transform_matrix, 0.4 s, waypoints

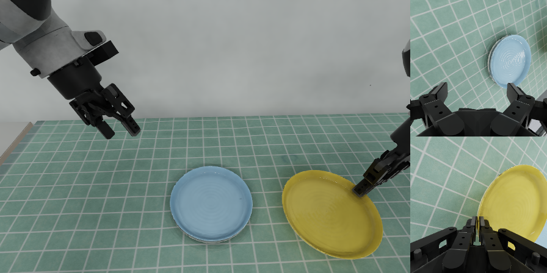R 328 -284 79, -18 41 -89, -38 81 45, 4. L 414 218 159, -18 -43 -89, -38 -80 46, 85. Camera 80 45 481, 71 0 -71, -1 -100 -1
right matrix: -0.905 -0.382 -0.184 0.328 -0.424 0.805 0.415 -0.284 -0.010 0.454 -0.891 0.079; gripper: 0.004
left matrix: 0.908 -0.379 -0.178 0.414 -0.418 -0.801 -0.428 0.218 0.020 0.464 -0.886 0.159; gripper: 0.085

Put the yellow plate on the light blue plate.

right matrix: -0.905 -0.380 -0.191 0.326 -0.425 0.806 0.413 -0.284 -0.003 0.455 -0.890 0.077; gripper: 0.000
left matrix: 0.906 -0.380 -0.184 0.413 -0.422 -0.801 -0.424 0.216 0.014 0.462 -0.887 0.159
